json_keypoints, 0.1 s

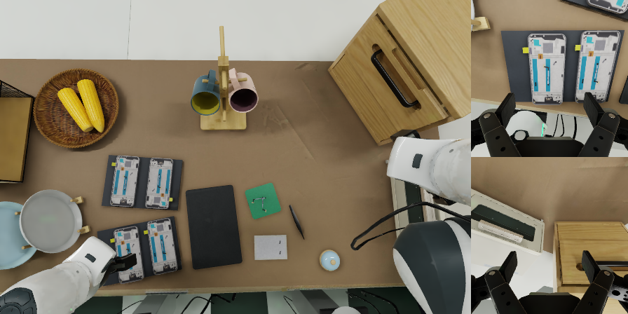R 531 -360 345, 16 -30 -94, 87 49 -1, 88. L 307 335 129, 0 0 -100, 17 -99 0, 88. Camera 468 28 873, 16 -4 -99, -2 -100 3
{"right": {"points": [511.3, -324.1, 458.2, 483.7, -386.5, 345.7, 577.6, -333.9, 345.0]}, "left": {"points": [307.2, 334.5, 248.6, 316.1, 281.9, 128.4, 298.0, 387.9, 128.8]}}

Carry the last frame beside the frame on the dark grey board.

{"done": true}
